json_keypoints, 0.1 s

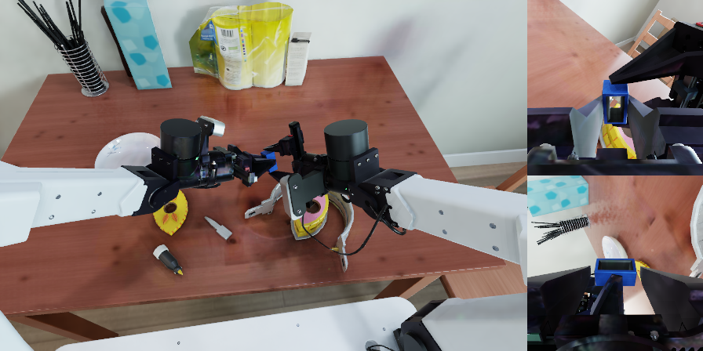R 336 -94 165, 63 64 -44, -45 -16 -88, 52. L 337 -84 162, 30 -90 -30, -77 -42 48, 22. Camera -35 -37 623, 59 -6 -80, -11 -99 0
{"right": {"points": [260.1, -170.7, 217.3, 351.8, -88.0, 196.2, 319.4, -99.4, 133.0]}, "left": {"points": [300.9, 24.4, 197.9, 320.7, -92.9, 171.6, 353.0, -75.5, 151.6]}}

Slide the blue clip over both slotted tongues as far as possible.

{"right": {"points": [242.8, -189.1, 229.8, 334.5, -106.5, 208.2, 301.8, -117.8, 145.4]}, "left": {"points": [300.8, 24.4, 197.8, 329.0, -88.4, 166.5, 344.4, -80.1, 156.8]}}
